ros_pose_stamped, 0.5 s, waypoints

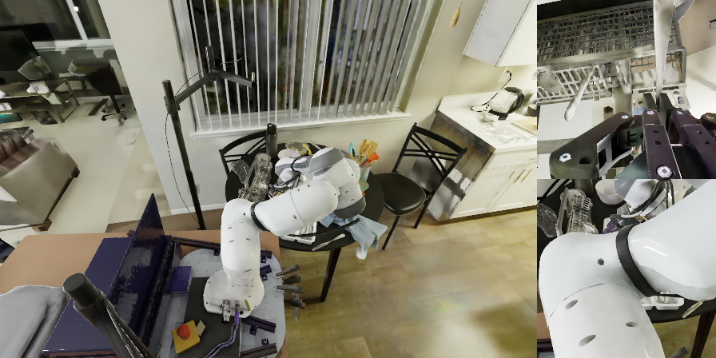R 543 -111 235, 29 62 -73, -89 46 4, 9. Camera -489 -61 1211, 76 -4 -65, -5 -100 0
pose: {position: {x: 0.5434, y: -0.1115, z: 0.2345}, orientation: {x: -0.477, y: 0.799, z: 0.205, w: 0.303}}
gripper: {position: 0.0091}

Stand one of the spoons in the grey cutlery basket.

pose: {position: {x: 0.5384, y: -0.0982, z: 0.2473}, orientation: {x: -0.508, y: 0.771, z: 0.214, w: 0.319}}
gripper: {position: 0.0000}
